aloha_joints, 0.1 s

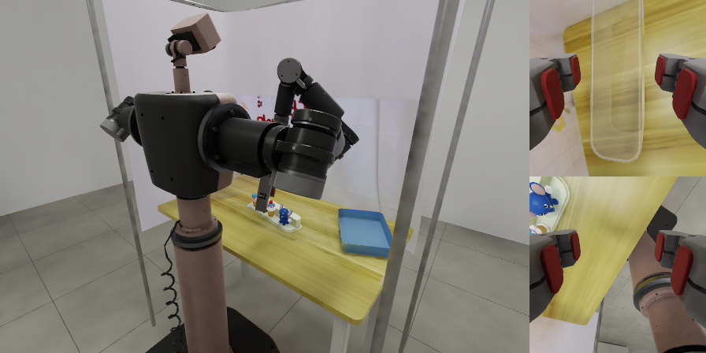R joints -24 106 -148 117 83 -124 8, 201 -124 191, -9 14 -99, -91 -41 2, 105. L joints -130 -100 140 -117 1 136 -31, 499 322 148, 47 10 -88, -26 -93 -25, 105. Camera -414 -637 572, 72 61 -34, 64 -76 0
[-2.264, -1.744, 2.449, -2.040, 0.024, 2.378, -0.544, 0.99, -0.416, 1.849, -2.577, 2.044, 1.451, -2.169, 0.134, 0.99]

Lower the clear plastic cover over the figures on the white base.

[-2.255, -1.740, 2.452, -2.043, 0.028, 2.375, -0.545, 1.00, -0.416, 1.849, -2.577, 2.044, 1.451, -2.169, 0.134, 1.00]
